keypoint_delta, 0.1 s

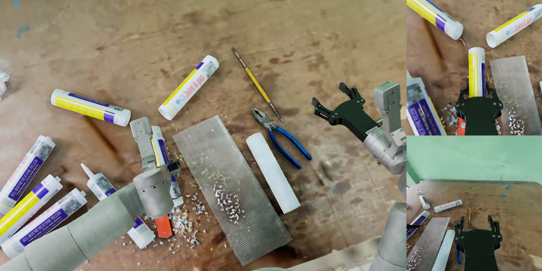R 291 833 417, -49 28 83, 86 2 50, 71. L -106 1020 305, -4 88 48, 94 -13 32, 46. Camera 1048, 0 93 36, 100 0 0

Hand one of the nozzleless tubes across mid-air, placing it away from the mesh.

R474490517491499486486516492 L496463499492498500513497507
